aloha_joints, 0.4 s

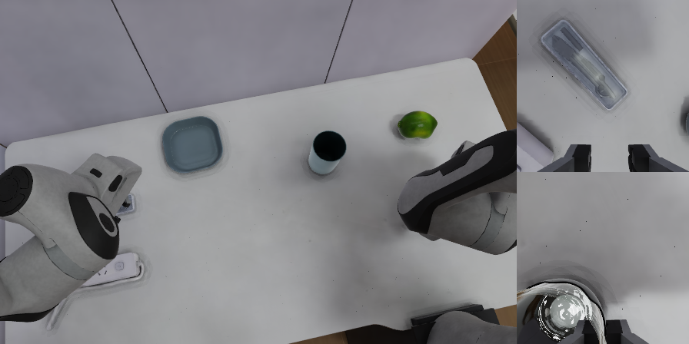R joints -11 19 9 -168 29 186 -33, 294 -377 41, -1 0 -100, 74 -67 0, 5. L joints 14 15 -23 -156 -33 175 23, 398 282 92, 8 -16 -98, 73 -67 17, 27. Camera 187 39 835, 30 -6 -95, -21 -98 0
[0.243, 0.265, -0.396, -2.718, -0.582, 3.048, 0.401, 0.35, -0.185, 0.324, 0.163, -2.925, 0.502, 3.254, -0.583, 0.06]

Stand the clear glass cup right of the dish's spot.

[0.264, 0.327, -0.416, -2.585, -0.556, 2.962, 0.657, 0.36, -0.187, 0.299, 0.165, -2.937, 0.503, 3.249, -0.582, 0.00]
